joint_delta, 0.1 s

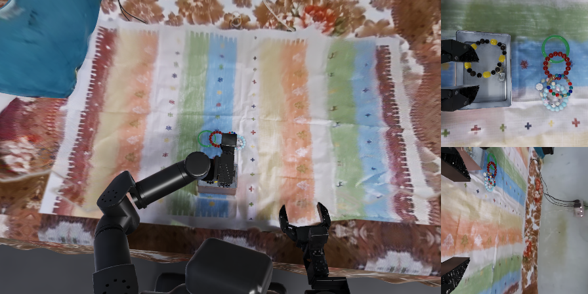R joints 45 -11 -6 -148 -10 25 3, 372 -227 198, 94 14 -30, 16 -99 3, 82. L joints -59 23 -70 -88 134 33 89, 455 42 100, 19 8 -98, 0 -100 -8, 7. Camera 54 33 1357, 38 1 -92, 8 -100 2

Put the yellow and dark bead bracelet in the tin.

L476504440514507460460493
